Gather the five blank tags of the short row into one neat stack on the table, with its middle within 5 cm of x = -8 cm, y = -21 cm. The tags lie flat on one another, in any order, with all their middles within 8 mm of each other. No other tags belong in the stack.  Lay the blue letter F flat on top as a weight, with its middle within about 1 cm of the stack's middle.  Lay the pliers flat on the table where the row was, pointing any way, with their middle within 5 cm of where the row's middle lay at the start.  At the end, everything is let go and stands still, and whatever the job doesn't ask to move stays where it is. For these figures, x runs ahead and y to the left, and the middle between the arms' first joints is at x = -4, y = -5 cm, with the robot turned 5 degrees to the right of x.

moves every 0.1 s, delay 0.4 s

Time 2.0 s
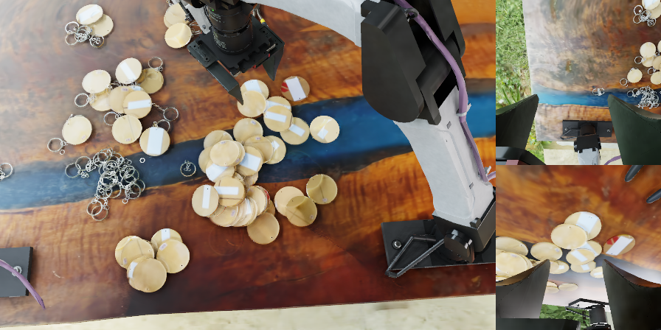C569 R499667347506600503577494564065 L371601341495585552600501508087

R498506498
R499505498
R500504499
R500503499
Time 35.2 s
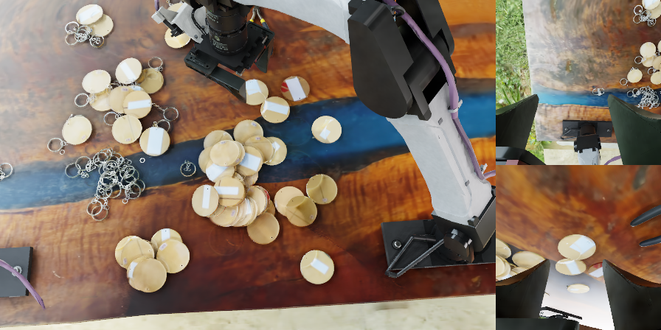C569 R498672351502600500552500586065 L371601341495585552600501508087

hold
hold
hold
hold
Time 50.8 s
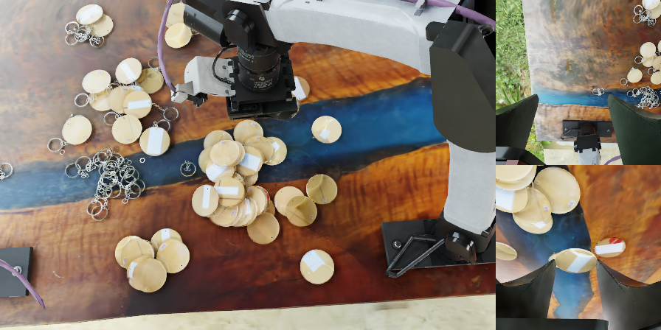C569 R511664334501600500489500599050 L371601341495585552600501508087

R518508427499517498490
R517509427499517498490
R517511429499518497490
R517513432499518497490
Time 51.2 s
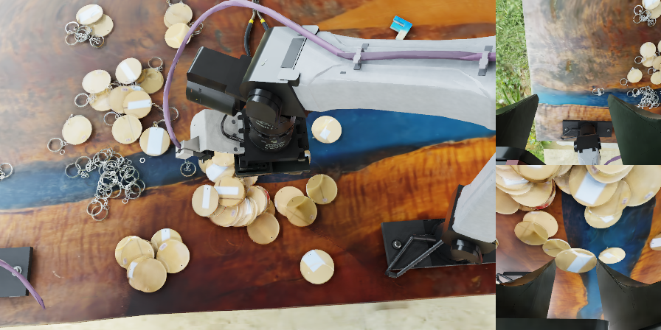C569 R514662310500600500494500600050 L371601341495585552600501508087

R515521448500517497490
R513529464500515497490
R512535482501512496490
R512537493501508495490
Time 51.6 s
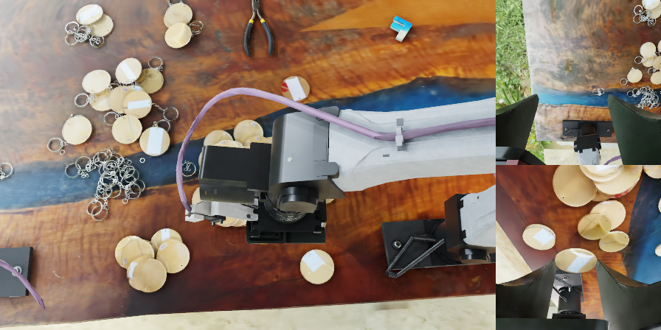C569 R518662286499600500503500600050 L371601341495585552600501508087

R512529498501505494490
R513522500501503493490
R512517500501502493490
R510516500502502494490
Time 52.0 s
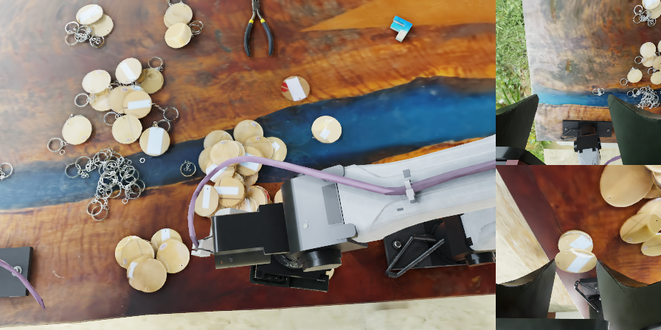C569 R519668274496600499513501599050 L371601341495585552600501508087

R510515500502502494490
R511515501502501494490
R510512502501501495490
R505507501501501497490
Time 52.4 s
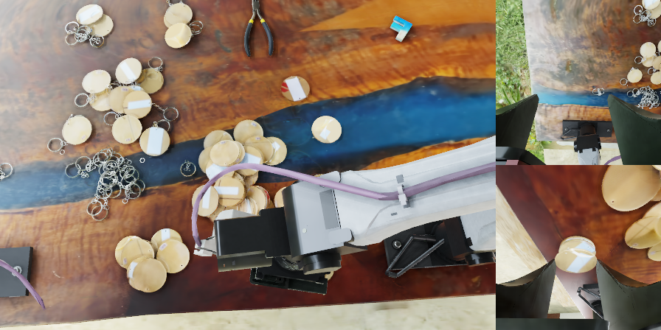C569 R520670274496600499515501599050 L371601341495585552600501508087

R501503501
hold
hold
hold
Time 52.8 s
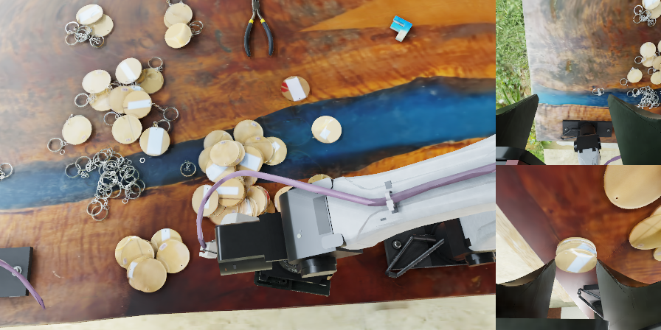C569 R522673274501600500517500599050 L371601341495585552600501508087

R500500501500499500514
R500500501500499500512
R500500501501500500509
hold
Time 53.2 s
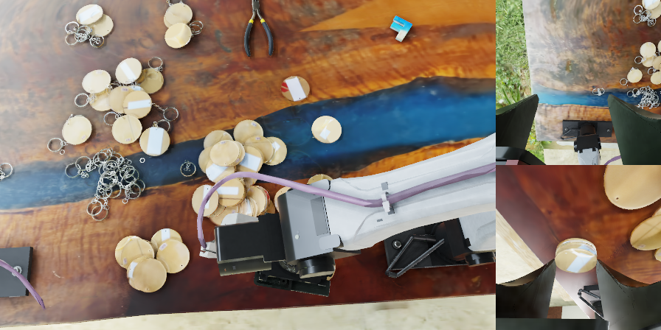C569 R522674274502600500517500599050 L371601341495585552600501508087

hold
hold
R500481504
R500462507
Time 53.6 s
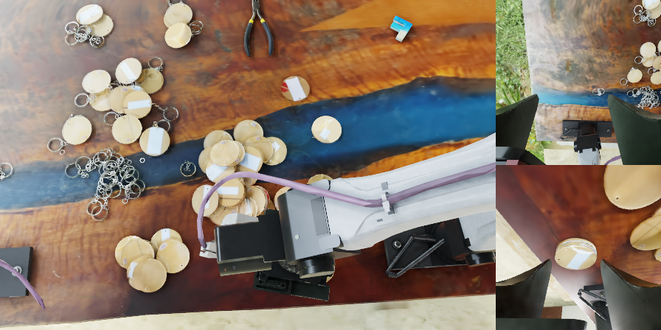C569 R522674274502600500517500599061 L371601341495585552600501508087

R493455526500512503500
R481456545500524509500
R486470565501533508500
R494482574501536506500
R506488577501533504500
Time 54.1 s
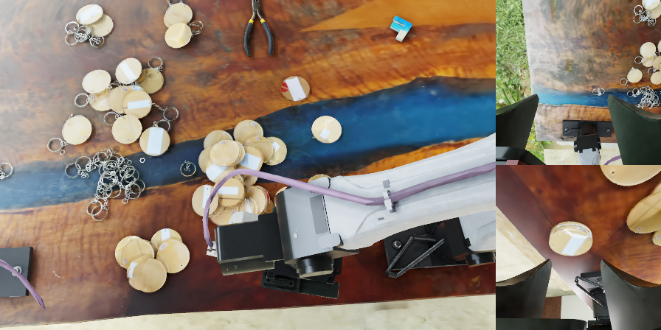C569 R526669275509600501519497598061 L371601341495585552600501508087

R515489577501529503500
R522492572501530502489
R526493568501533502489
R531493568501536502493
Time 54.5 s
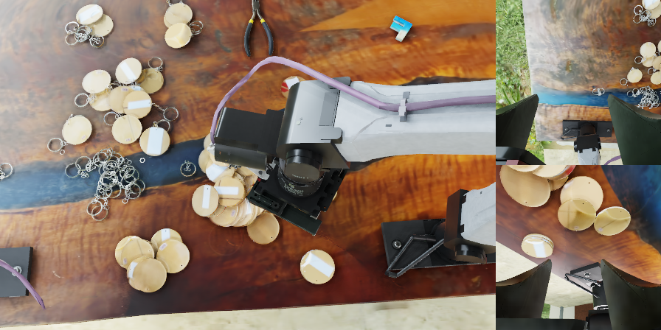C569 R523663296503600499554499584061 L371601341495585552600501508087

R534492570501539501500
R537493570501539501500
R538493570502538501500
R540493569502537501500
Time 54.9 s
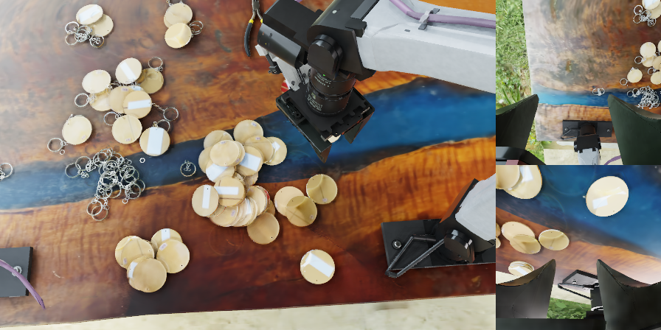C569 R531662321502600498583499555051 L371601341495585552600501508087

R541493570502536501500
R543493570502536501500
R543494570502537501500
R543494569502537500500
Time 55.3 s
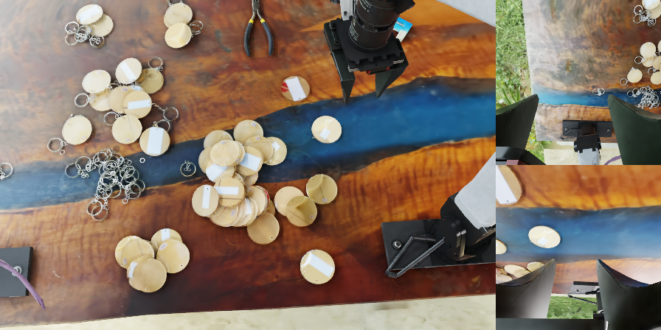C569 R544662344502600497599499514051 L371601341495585552600501508087

R542494569502537500500
R531504553503529500500
R522514538503522500500
R510521518501512500500
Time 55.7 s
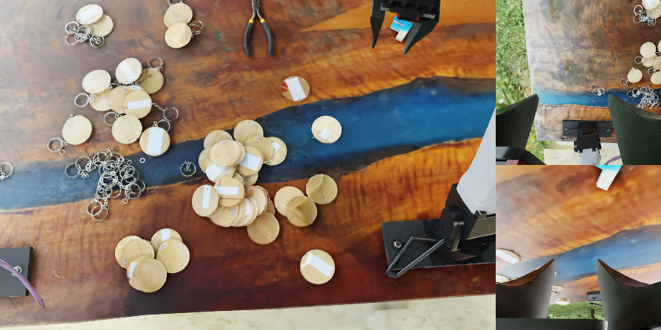C569 R559662367501600496597498474051 L371601341495585552600501508087

R504525513502507500500
R501515506502504500500
R501508498
R502504498
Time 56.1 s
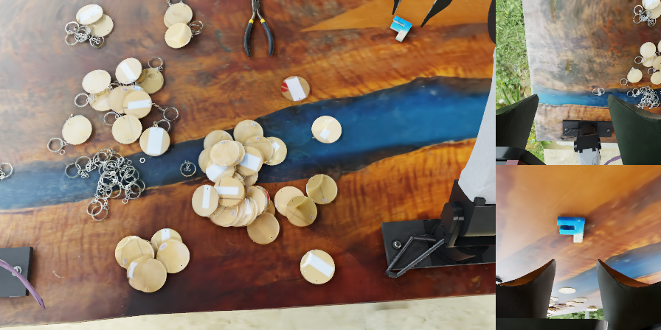C569 R569666382500600496585498448051 L371601341495585552600501508087

R502502500
R502501500
R502501500
R502501500
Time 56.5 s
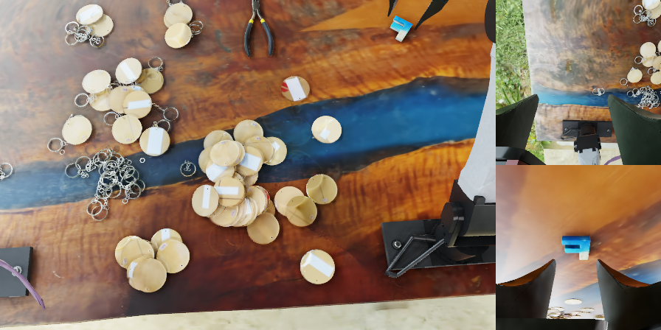C569 R569671385500600498584499445051 L371601341495585552600501508087

R502501500
R502501500
hold
hold
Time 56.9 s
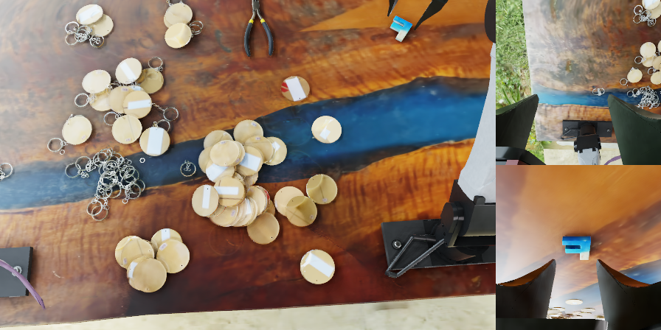C569 R569671385500600498583499444051 L371601341495585552600501508087

hold
hold
R498504499
R496509497500499500500
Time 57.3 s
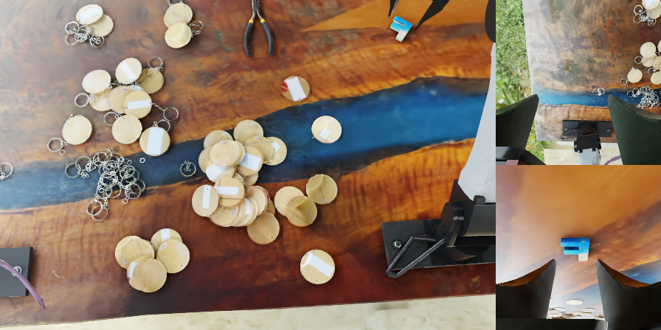C569 R570671385500600498583499444051 L371601341495585552600501508087

R496512497
R497511497
R497509499
R497509498
R497509498
R497508498
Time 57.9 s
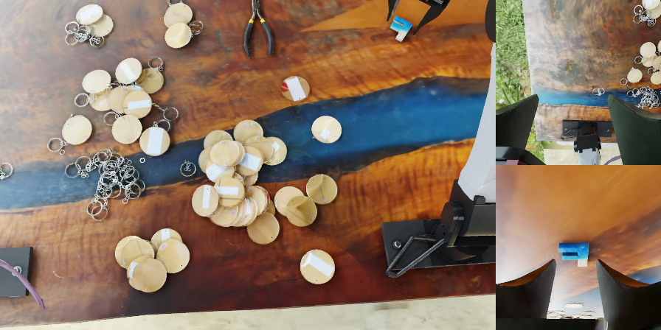C569 R570674384500600498583499444051 L371601341495585552600501508087

R497505499
R497503499
R496502499500499500469
R496502499500499500469
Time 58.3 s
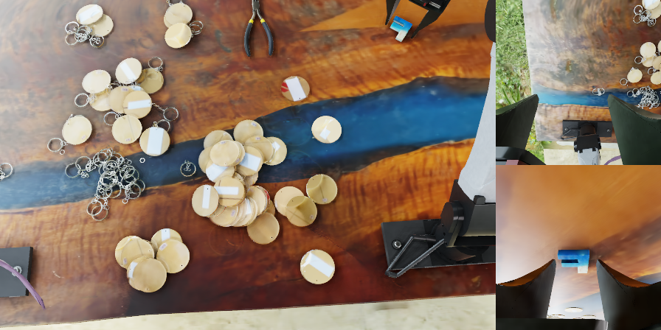C569 R570677384500600498583499444051 L371601341495585552600501508087

R497502498499499500483
R498502498499499500488
R498502498499499500488
R499502498499499500488
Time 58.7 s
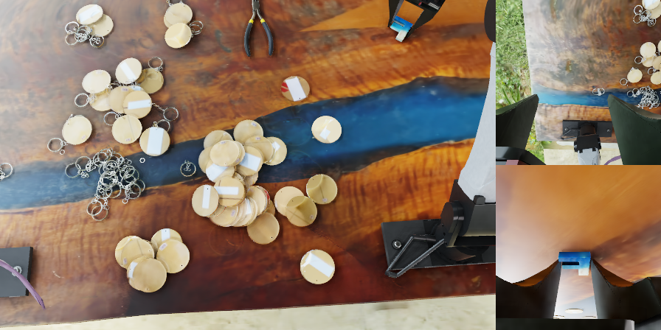C569 R570677385500600499583499444035 L371601341495585552600501508087

R499497498
R499491498
R499484499
R499476501
R499478508504499500490
R499481512506499500490
R499484510505499500490
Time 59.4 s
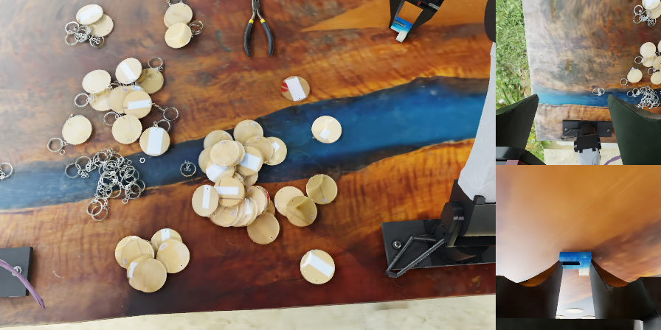C569 R570677383500600497583498444033 L371601341495585552600501508087

R499484510505499500490
R499484511505499500490
R499485510505499500490
R499487508504499500490
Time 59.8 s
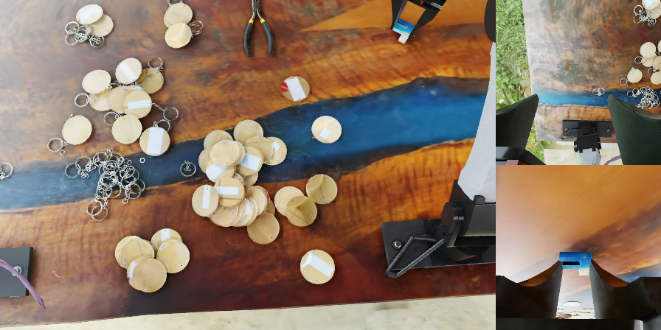C569 R570675382500600494583496444033 L371601341495585552600501508087

R499491504
R500493503
R500495502
R500496500
R500496500
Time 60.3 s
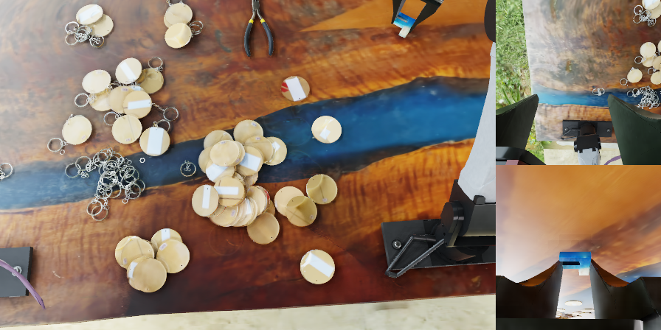C569 R569673384500600496583498444033 L371601341495585552600501508087

R500496500
R500496500
R500496500
R500497500
R500498500
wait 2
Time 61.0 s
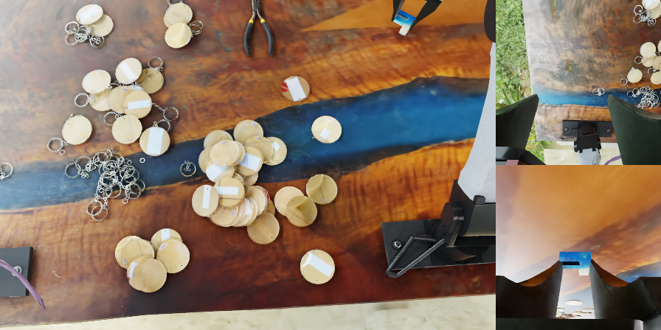C569 R569672384500600497583498444033 L371601341495585552600501508087

hold
R495488493500497500490
R491475486500493500490
R477477467501482500490
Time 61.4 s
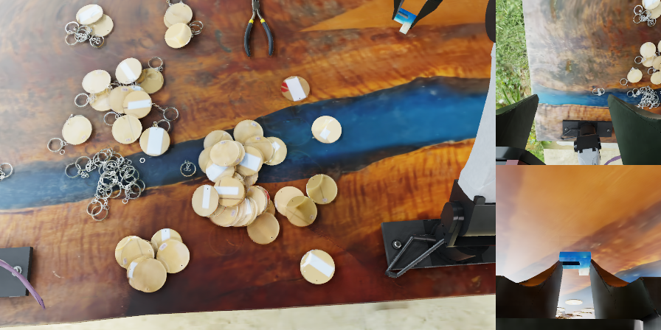C569 R569671385500600498583499444033 L371601341495585552600501508087

R466488452502474500490
R459501438499468500490
R459508434497465500490
R462509434496465500490
R462508435497465500490
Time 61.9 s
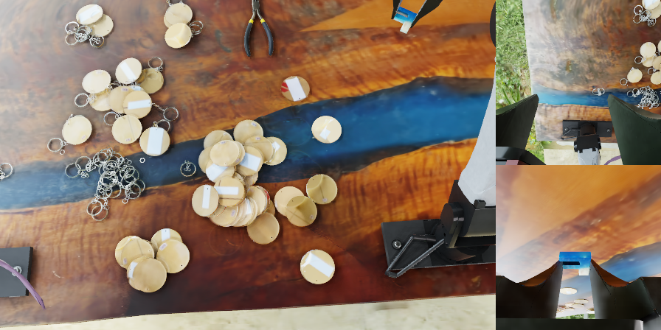C569 R565664378500600500589499453033 L371601341495585552600501508087

R462507436498465500490
R462508436498466500490
R464508435498465499490
R465509435498464499490
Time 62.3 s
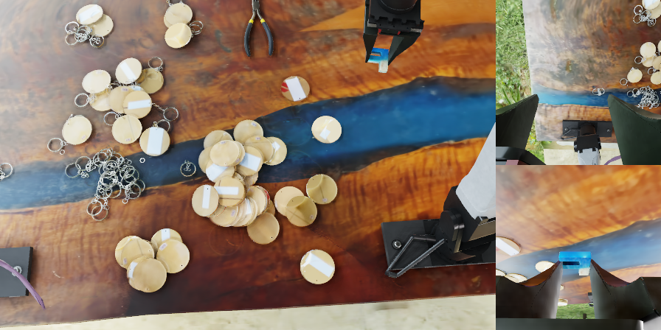C569 R550663356501600500600499490033 L371601341495585552600501508087

R468509436498462499490
R471509437498461499490
R475509437498465498490
R477509437498469498490
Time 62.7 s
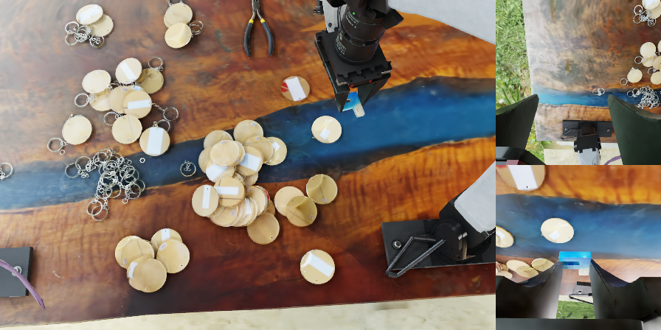C569 R536662334500600500595500532033 L371601341495585552600501508087

R483509433498472498490
R488509430498473497490
R497509428499471497490
R504509428499469497490
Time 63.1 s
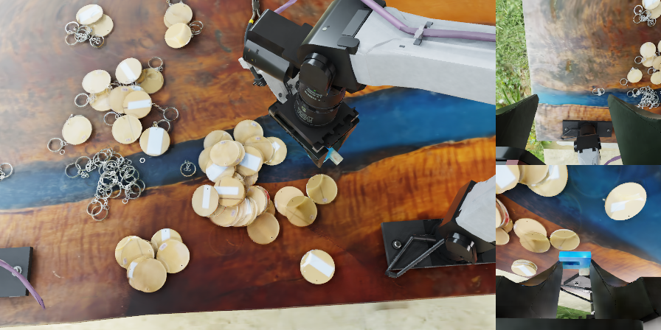C569 R525662312500600501571500570033 L371601341495585552600501508087

R508517443499475497490
R508525459499482497490
R508533478500492496490
R509538490500498495490
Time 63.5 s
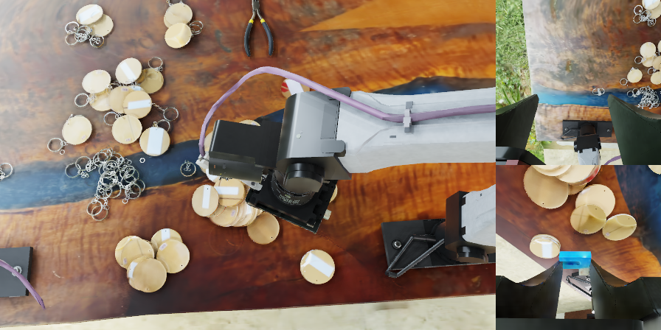C569 R520662287500600501537500593033 L371601341495585552600501508087

R510532497500501494490
R512523500500503492490
R510516500500503493490
R508514500500503494490
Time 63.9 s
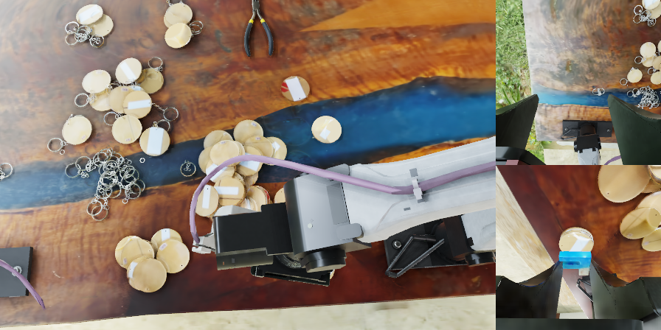C569 R519666274496600500515501599033 L371601341495585552600501508087

R508514500500503494490
R508514500500503494490
R507512500500502495490
R504507500500502497490
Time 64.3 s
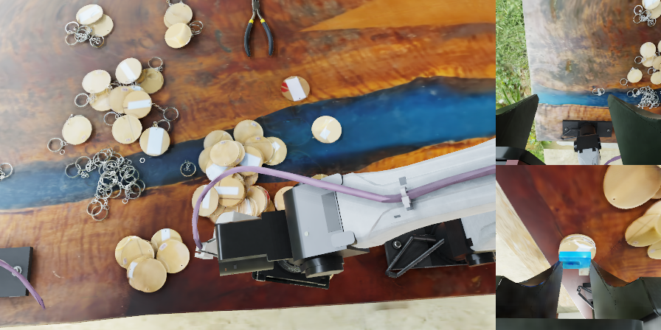C569 R520670274497600500514500599033 L371601341495585552600501508087

R501503499
hold
hold
hold
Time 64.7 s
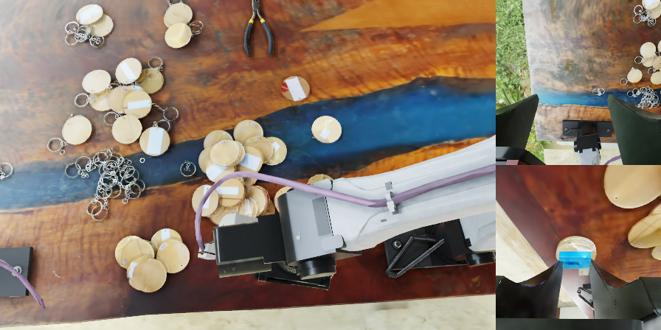C569 R522673274501600501516499599033 L371601341495585552600501508087

R501500500499499500536
R501500500499499500536
R500500500499499500525
hold
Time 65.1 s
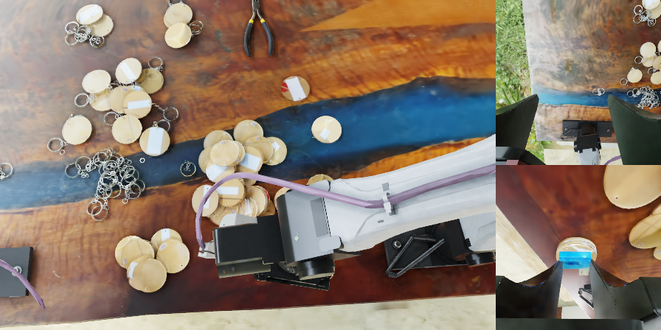C569 R522673274502600501517499599033 L371601341495585552600501508087

hold
hold
R499480503
R499461506
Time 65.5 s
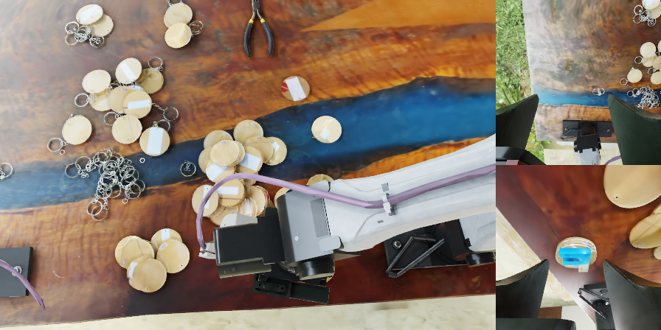C569 R522673274502600501517499599068 L371601341495585552600501508087

R490452529502509505500
R476452551504518512500
R476467570507524513500
R481480580509525510500
R485488583510525508500
R482490586511525508500
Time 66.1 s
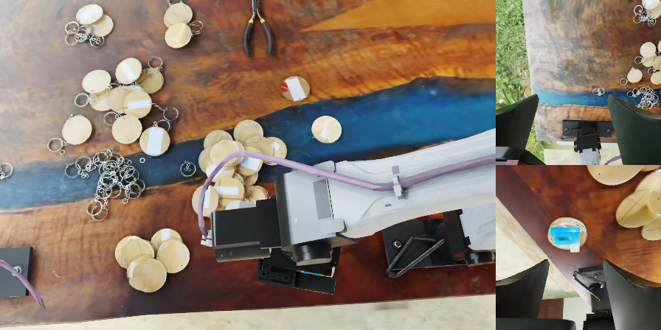C569 R523665279506600500522498597068 L371601341495585552600501508087

R483493586511525506500
R485494586510525505500
R485493587510526505500
R485492587510527505500
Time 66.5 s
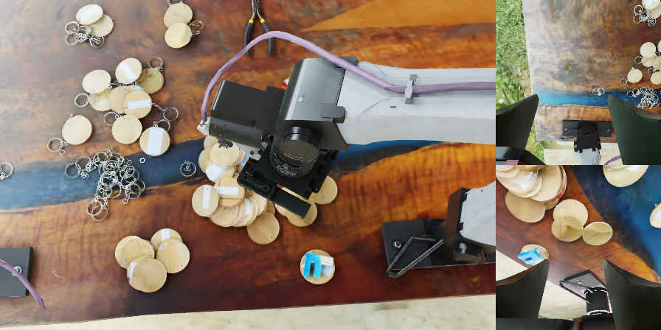C569 R517660303497600506552497585068 L371601341495585552600501508087

R485492587511528506500
R486493587511530506500
R487493587510531506500
R487493588510532506500
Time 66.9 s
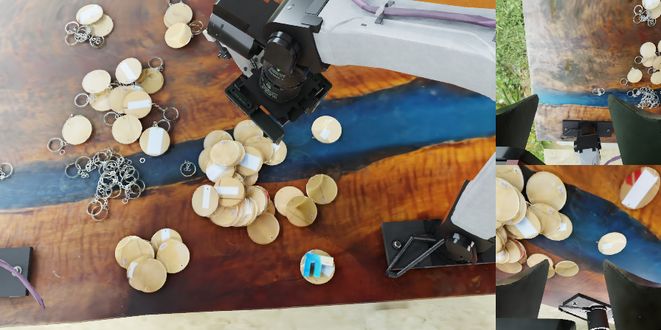C569 R512661330494599514574495567068 L371601341495585552600501508087

R489493585509532505500
R491494583509532505500
R493503565508526504500
R497513547507520503500
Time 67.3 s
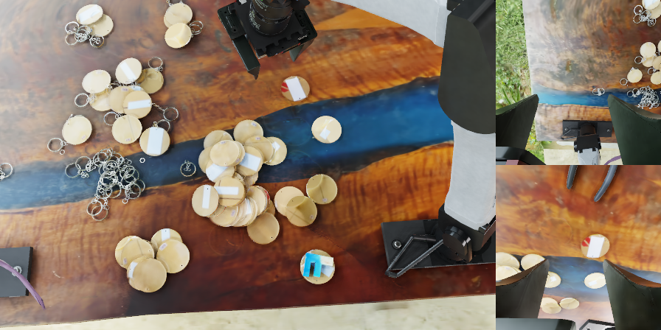C569 R506661358494597525591496542068 L371601341495585552600501508087

R500521524504513501500
R500524515504509500500
R503515509503506499500
R507511503500505498500
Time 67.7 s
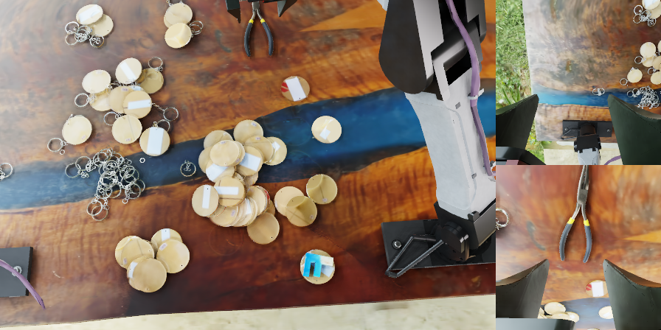C569 R502663382497595532599498515068 L371601341495585552600501508087

R506507503500504498500
R506506503501504498500
R506505503501504498500
R506505503500504498500
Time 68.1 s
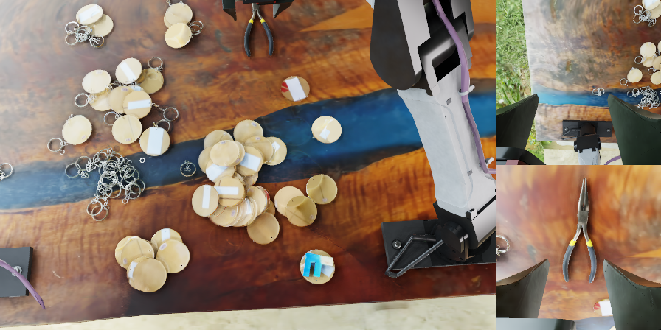C569 R500668386496594535600500509068 L371601341495585552600501508087

R505503503500503498500
R504502503
R503500502
R500496502
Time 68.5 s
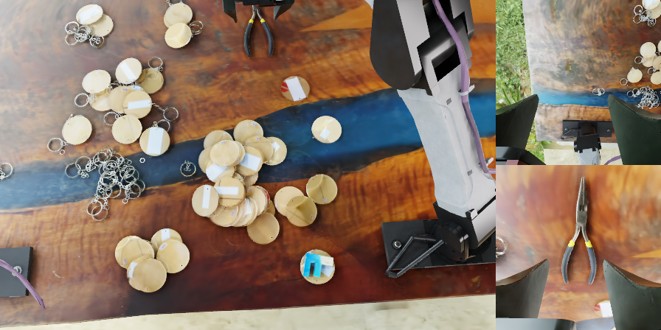C569 R501669386497594535600500508068 L371601341495585552600501508087

R499495502
R498495502
R498495502
R498497502
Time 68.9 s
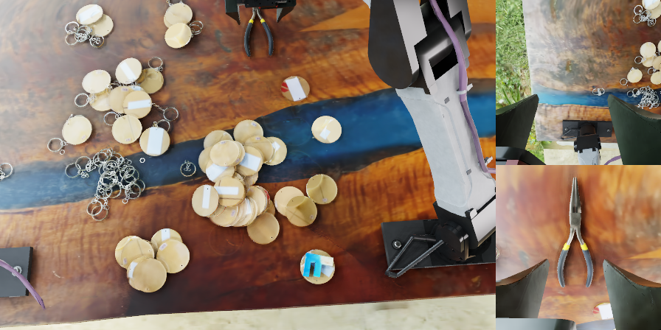C569 R502671386500594535600498506068 L371601341495585552600501508087

hold
hold
hold
hold
